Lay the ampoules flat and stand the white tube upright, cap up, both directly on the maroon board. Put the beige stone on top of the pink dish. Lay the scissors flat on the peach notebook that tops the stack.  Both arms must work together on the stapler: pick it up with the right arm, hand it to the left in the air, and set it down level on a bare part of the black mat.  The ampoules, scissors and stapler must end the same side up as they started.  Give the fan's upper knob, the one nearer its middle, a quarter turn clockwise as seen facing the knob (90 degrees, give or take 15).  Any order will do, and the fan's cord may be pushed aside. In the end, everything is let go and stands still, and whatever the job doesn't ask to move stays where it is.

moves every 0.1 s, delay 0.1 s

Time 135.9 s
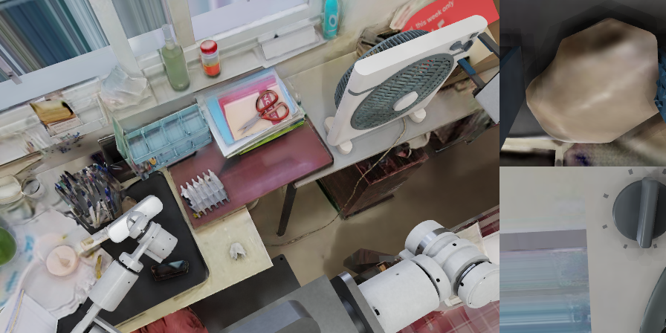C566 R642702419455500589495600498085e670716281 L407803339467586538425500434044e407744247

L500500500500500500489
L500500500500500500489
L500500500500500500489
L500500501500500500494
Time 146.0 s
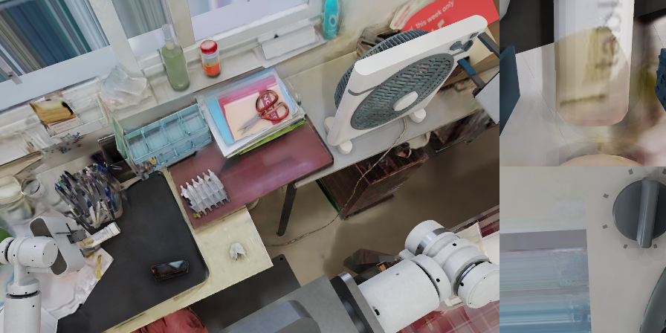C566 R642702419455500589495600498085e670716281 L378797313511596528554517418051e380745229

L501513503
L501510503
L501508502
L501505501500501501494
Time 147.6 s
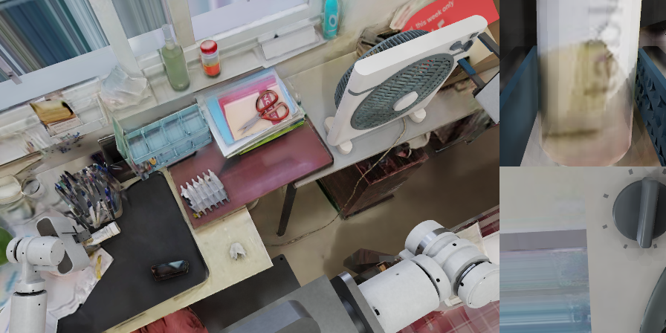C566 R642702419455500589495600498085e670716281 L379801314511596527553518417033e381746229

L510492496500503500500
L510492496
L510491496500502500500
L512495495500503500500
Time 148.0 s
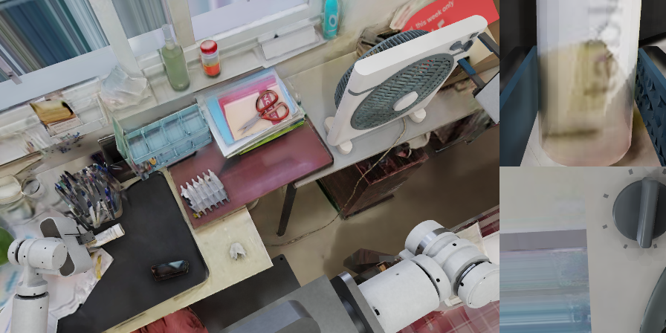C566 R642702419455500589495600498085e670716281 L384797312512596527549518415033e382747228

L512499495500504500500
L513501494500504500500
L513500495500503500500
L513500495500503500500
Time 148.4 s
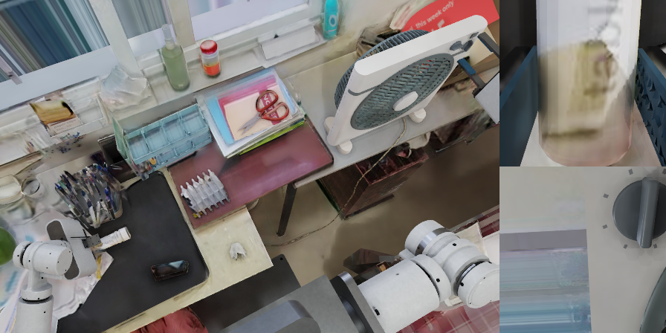C566 R642702419455500589495600498085e670716281 L389797310513596526545518412033e383748227

L513500495500503500500
L513501494500503500500
L507501497
L507504497500502500500
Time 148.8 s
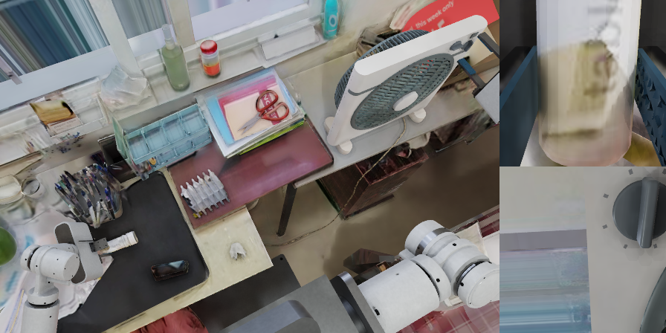C566 R642702419455500589495600498085e670716281 L394797308514595526541518411033e385750226

L510506496
L511507495500502500500
L511508495500503500500
L511508495
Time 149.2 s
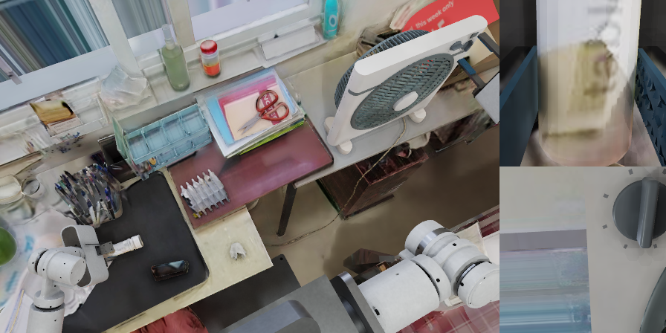C566 R642702419455500589495600498085e670716281 L398799306515596525538518409033e386752224

L511507496500502500500
L510507496500503500500
L506504498500501500516
L502501499500500500516e506502501
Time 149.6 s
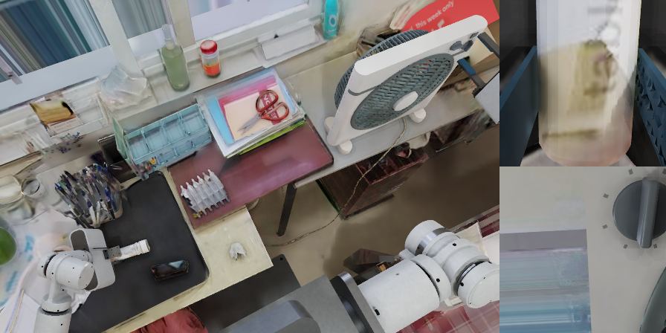C566 R642702419455500589495600498085e670716281 L402802304516596525535518408036e388753223

L500500500500500500510
hold
hold
hold
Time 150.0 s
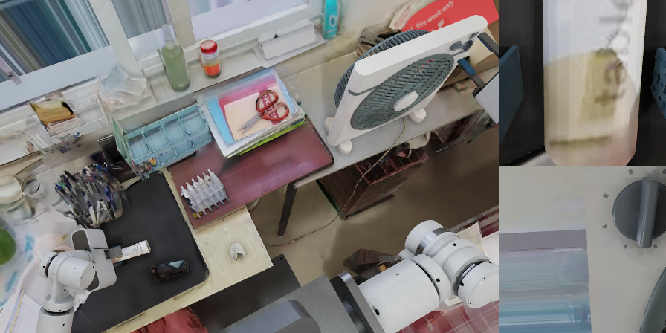C566 R642702419455500589495600498085e670716281 L403802304516595525535518408048e390754223

L505500502497499505500
L510500504494498511500
L508499504496499508500
L508499504497500508500
L510500504495498512500
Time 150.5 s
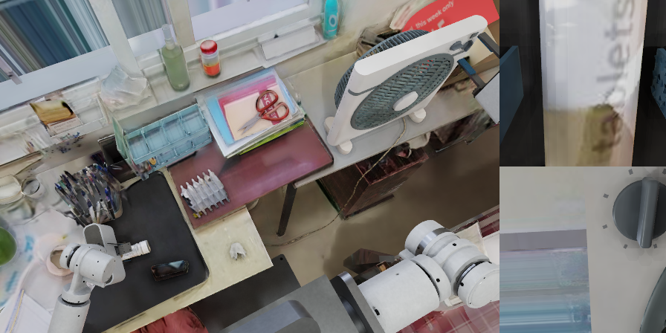C566 R642702419455500589495600498085e670716281 L406802305504598519535517408048e395753229

L508499504496499508500
L508499504496499508500
L510500504495498512500
L509499504496499508500
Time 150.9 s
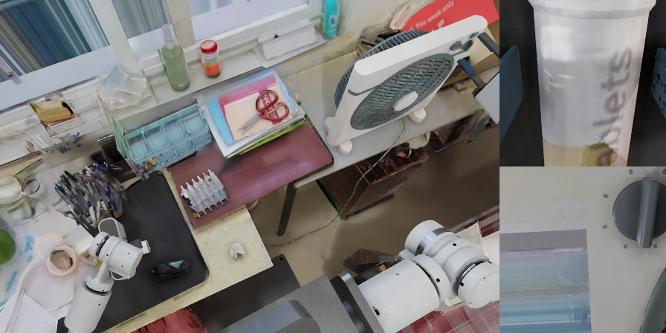C566 R642702419455500589495600498085e670716281 L410803306488599512535516408048e401750237

L508499504496499508500e509490517
L510500505495498512500e516486523
L508499504497499508500
L508499504496499507500
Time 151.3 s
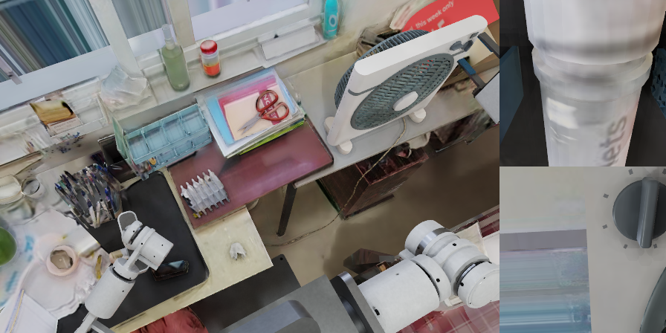C566 R642702419455500589495600498085e670716281 L414803308475597506535515408048e408746245

L509500504495498510500
L508499504497499508500
L504500502498500503494
L501500501500500501494
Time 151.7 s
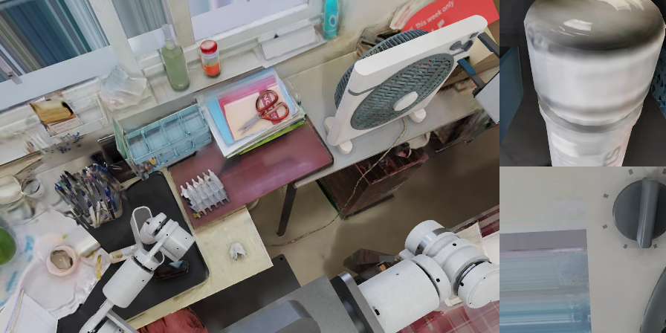C566 R642702419455500589495600498085e670716281 L417803309464593500535514407047e415742250

L500499501500500500489
L500499500500500500489
L500500500500500500489
L500500500500500500489
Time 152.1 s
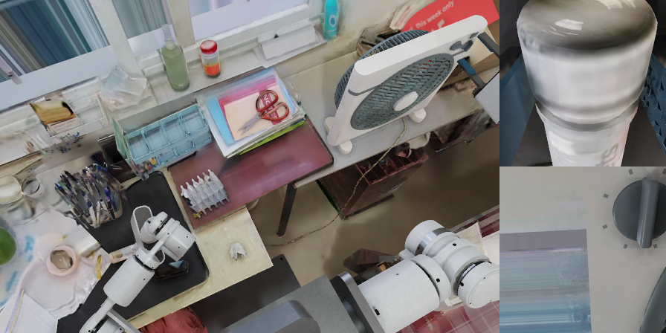C566 R642702419455500589495600498085e670716281 L417803309463593500535514408038e415741251

L500500500500500500494
L500501500500500500494
L498495497500500500494
L498490494500500500504
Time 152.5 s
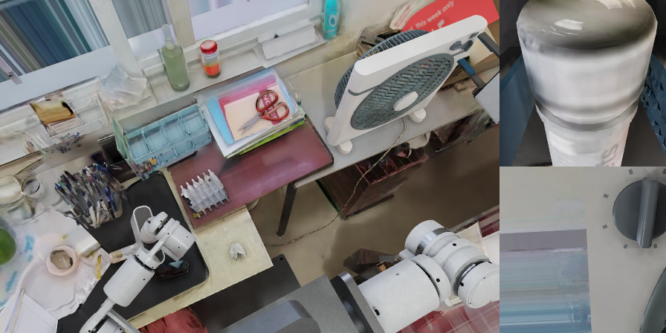C566 R642702419455500589495600498085e670716281 L417802309463593500535514408037e415741251

L498489493
L497488493
L497489493
L497489493
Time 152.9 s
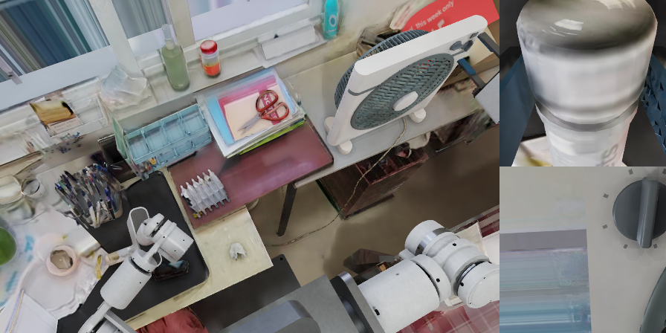C566 R642702419455500589495600498085e670716281 L416797306463593500536514408037e414742250

L497489493
L498494496
hold
hold
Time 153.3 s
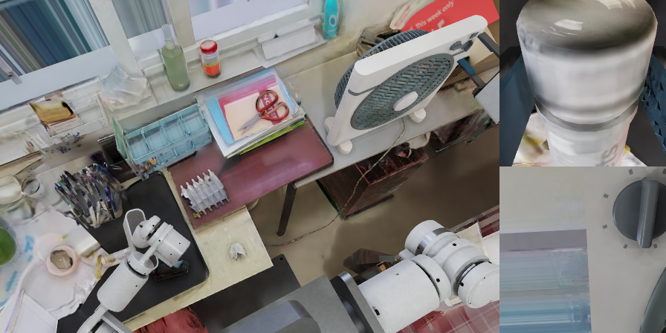C566 R642702419455500589495600498085e670716281 L415794304463593501536515408037e413742249

hold
L502501506503499499500e500500500
L508502522510495497500e499499501
L515501540518489494500e499498502
L521497554524486490500e498498502
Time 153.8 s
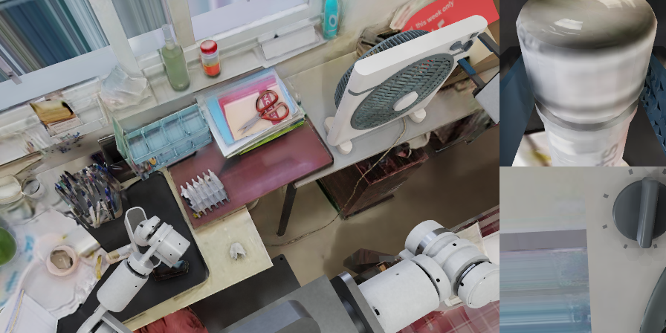C566 R642702419455500589495600498085e670716281 L418794311467594508542522412037e413742249

L526491564528485487500e497498502
L529485567529484484500e497498502
L529479562527485482500e497498501
L526477552523488483500e498499501
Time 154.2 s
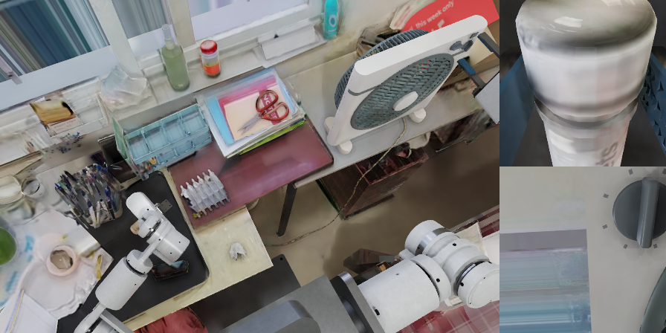C566 R642702419455500589495600498085e670716281 L430790337482590540568540439037e412741250

L521479540518492486500e498499501
L513486522510496492500e499499501
L505494508503498497500e500499501
L501499502
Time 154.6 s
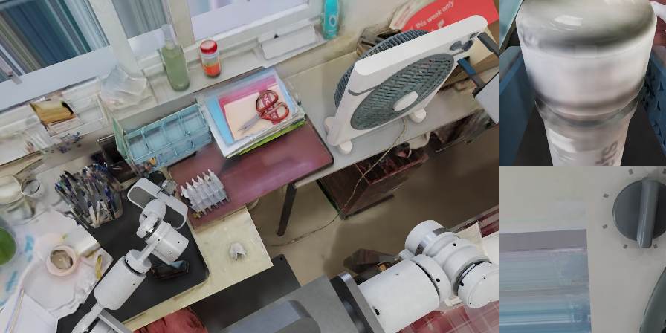C566 R642702419455500589495600498085e670716281 L437782351492582557581539456037e411741250

hold
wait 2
L499500501501499500500e500501499
L498499506503497499500e500502498
L495499511506493497500e501504496
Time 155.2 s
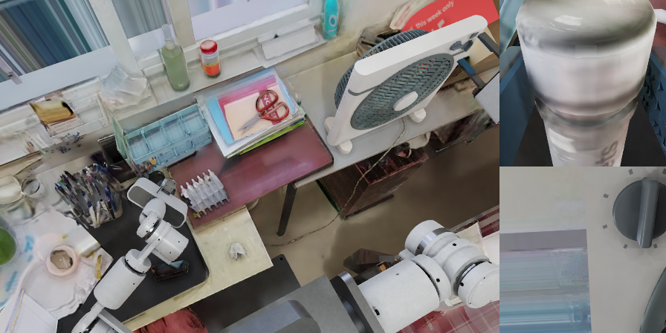C566 R642702419455500589495600498085e670716281 L437782352492581558582539458037e411741250

L493499515509490496500e502507493
L492498518512489495500e503509491
L493496519514488493500e503510490
L494495519515489492500e503510489
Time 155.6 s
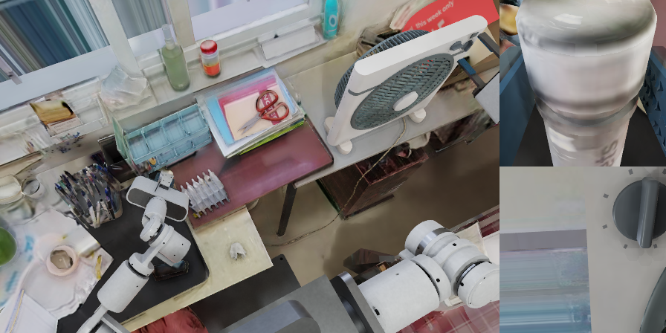C566 R642702419455500589495600498085e670716281 L435780359488572568590536477037e412744248

L496495519515490492500e504510489
L499494517516491491500e505510488
L504493514516493491500e505511487
L508495511515495491500e505510487
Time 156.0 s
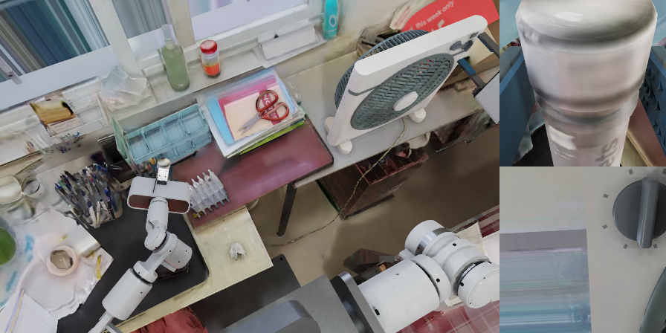C566 R642702419455500589495600498085e670716281 L434777367486556582597525499037e414748243

L512496509513498490500e505510487
L516497506512500491500e505509487
L517499502510501492500e504508489
L518501500508502493500e503507490
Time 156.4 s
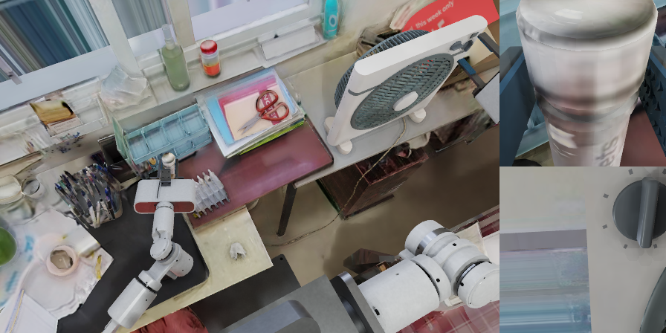C566 R642702419455500589495600498085e670716281 L440776371491541591599509506037e416752237

L517501499506502494500e503505492
L513502499504502496500e503504494
L508502499502502498500e502502497
L503500499e500501499
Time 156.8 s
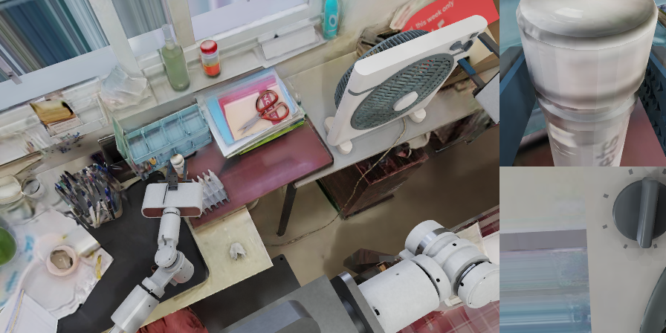C566 R642702419455500589495600498085e670716281 L446776370497534594600501503037e417755234

hold
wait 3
L500506500
L500512500
L500515500
